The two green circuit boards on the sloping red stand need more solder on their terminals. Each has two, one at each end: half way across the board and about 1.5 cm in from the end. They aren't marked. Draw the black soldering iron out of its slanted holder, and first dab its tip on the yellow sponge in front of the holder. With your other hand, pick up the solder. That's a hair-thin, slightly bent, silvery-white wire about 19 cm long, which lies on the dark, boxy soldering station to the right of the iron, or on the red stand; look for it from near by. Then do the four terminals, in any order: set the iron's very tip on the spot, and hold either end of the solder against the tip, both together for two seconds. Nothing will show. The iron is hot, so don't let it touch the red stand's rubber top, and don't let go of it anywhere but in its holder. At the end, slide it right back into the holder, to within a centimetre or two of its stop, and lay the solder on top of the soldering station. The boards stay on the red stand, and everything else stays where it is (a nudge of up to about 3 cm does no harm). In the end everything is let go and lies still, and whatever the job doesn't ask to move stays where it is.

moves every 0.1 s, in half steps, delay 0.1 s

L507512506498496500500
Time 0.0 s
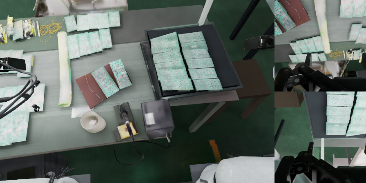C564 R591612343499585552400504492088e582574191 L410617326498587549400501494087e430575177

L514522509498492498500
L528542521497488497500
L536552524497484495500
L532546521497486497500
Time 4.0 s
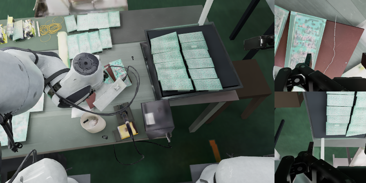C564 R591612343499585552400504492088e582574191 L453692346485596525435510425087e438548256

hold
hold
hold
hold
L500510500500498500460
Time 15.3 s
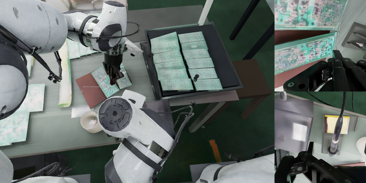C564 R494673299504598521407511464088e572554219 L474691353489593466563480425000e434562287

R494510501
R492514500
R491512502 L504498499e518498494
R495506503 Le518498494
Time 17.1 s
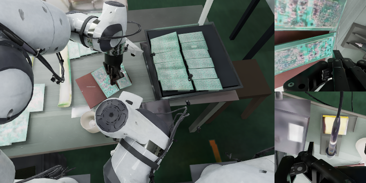C564 R492676299504598521407511464088e569553222 L474690353489594466563480425000e436561286

R502522502500500500460
R503538505500500502460
R503540507502500502460
R503536507502500500469
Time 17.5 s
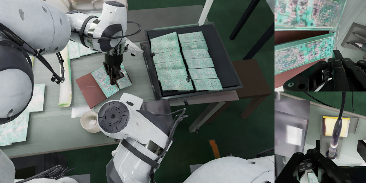C564 R493681300503598521407511464063e567552225 L474690353489593466563480425000e436561286

R501528504500500500478
R501522504500500500487
R501520504
R502516502
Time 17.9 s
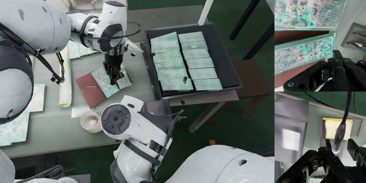C564 R493686301503598522407511464036e563552230 L474690353489593466563480425000e436561286

R500510500
R502512502
R502514502
R502516502
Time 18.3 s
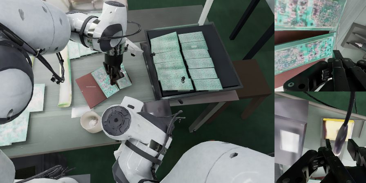C564 R493688301503598522407511464036e562551232 L474690353489593466563480425000e436561286

R500510502
R500504500
hold
hold
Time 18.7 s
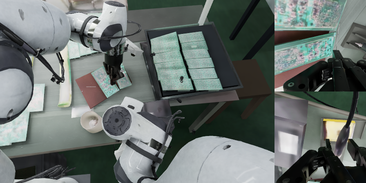C564 R493690302503598522407511464036e560551234 L474690353489593466563480425000e436561286

hold
R502500498500500500464
R502500498500500500464
R502500500500500500466
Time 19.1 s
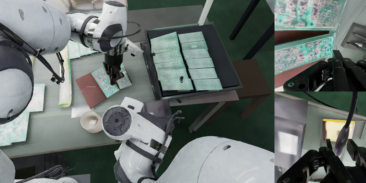C564 R493690302503598522407511464029e561551234 L474690353489593466563480425000e436561286

R500500500500500500475
R500500500500500500484
R500500500500500500484
R500500500500500500484
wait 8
R505494487
R508488475
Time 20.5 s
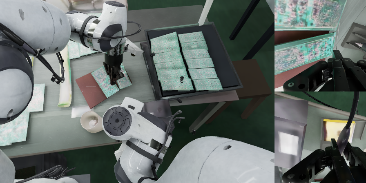C564 R493690301503598522407511464016e561551233 L474690353489593466563480425000e436561286

R514478456
R519474449
R522470445
R522472447
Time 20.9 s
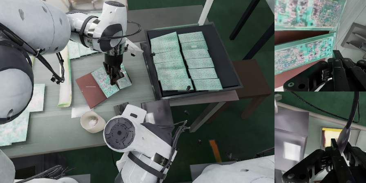C564 R496686292503597522407511464016e569553223 L474690353489593466563480425000e436561286

R520472447
R520474447
R520494447490502498490
R519512451483504494490
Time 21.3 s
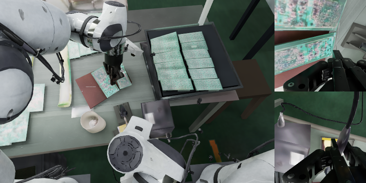C564 R499681281504598521408511464016e581556213 L474690353489593466563480425000e436561286

R511518468483504494490
R504518480486502497490
R503520484490502498490
R505522487490500498490
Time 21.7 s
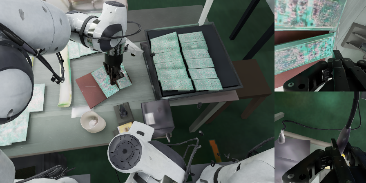C564 R502685274507599510407510465016e581555216 L474690353489593466563480425000e436561286

R501518494
R500516498e482498506
R500516498
R500512498
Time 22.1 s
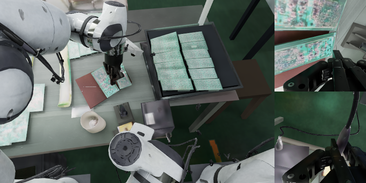C564 R502688273508599507407510464016e579553219 L474690353489593466563480425000e436561286

R500510502
R500514502
R500514502
R500508502
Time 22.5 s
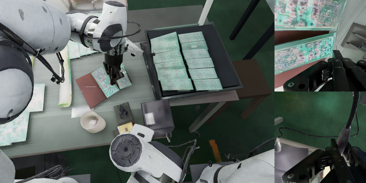C564 R502691273508599507407510464016e577553220 L474690353489593466563480425000e436561286

hold
hold
hold
hold
